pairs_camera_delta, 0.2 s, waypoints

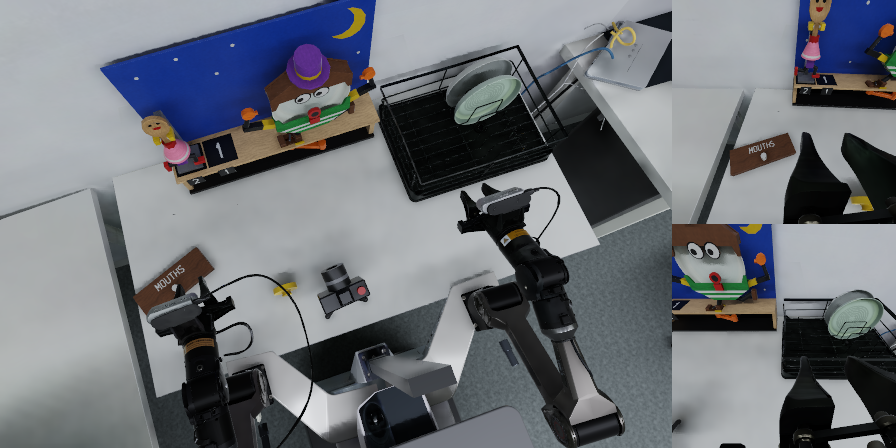R 288 -63 863, -28 -67 68, 94 -32 8, 40. L -280 123 815, -33 -67 67, 93 -35 11, 37. Camera 1080, 0 -28 -96

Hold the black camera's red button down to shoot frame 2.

done
